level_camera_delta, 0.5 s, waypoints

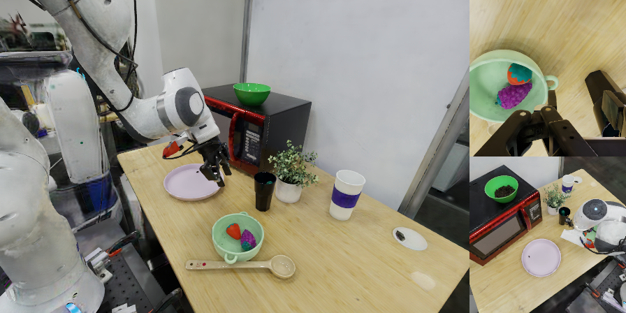R -28 437 622, 35 94 -1, 37 -13 92, 51. Camera 598, 1 50 87, 100 -1 0

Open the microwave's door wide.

R460510630496438462505
